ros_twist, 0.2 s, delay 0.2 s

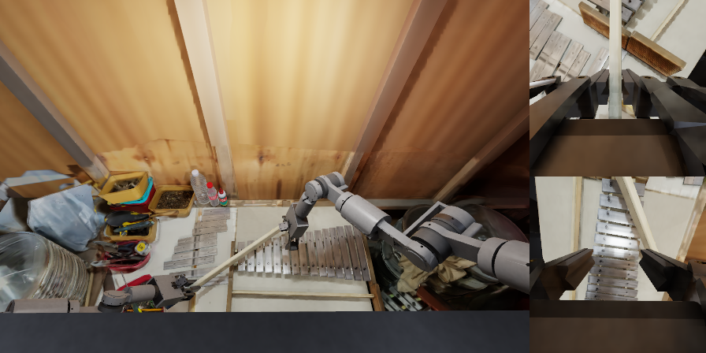R 502 -87 230, -1 16 -99, 99 14 2, 64. L 348 271 137, 29 -38 -88, -81 -59 -1, 14. Base. Camera 107 1 1177, 59 0 -80, -1 -100 0

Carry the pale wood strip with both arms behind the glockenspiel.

right_twist: {linear: {x: 0.019, y: 0.041, z: -0.026}, angular: {x: -0.04, y: -0.04, z: 0.13}}
right_gripper: {position: 0.064}
left_twist: {linear: {x: 0.054, y: -0.006, z: 0.004}, angular: {x: 0.01, y: 0.00, z: -0.23}}
left_gripper: {position: 0.000}
cmd_vel: {linear: {x: 0.000, y: 0.000}, angular: {z: 0.00}}
